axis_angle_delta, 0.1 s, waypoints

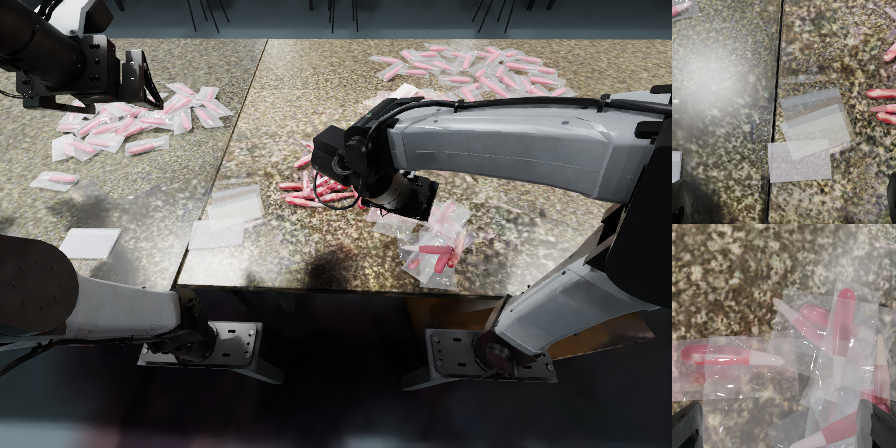R 244 -113 130, 44 -42 -79, -44 -87 22, 75. L 266 329 314, 50 4 -87, 9 -100 1, 98. Camera -90 0 548, 55 3 -83, 4 -100 -2

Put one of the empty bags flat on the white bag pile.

right position: 1.4 8.7 -1.6; rotation: 0.08 0.09 0.99 28.3; gripper: 7.0
left position: -1.8 5.0 0.0; rotation: 0.00 0.00 1.00 11.3
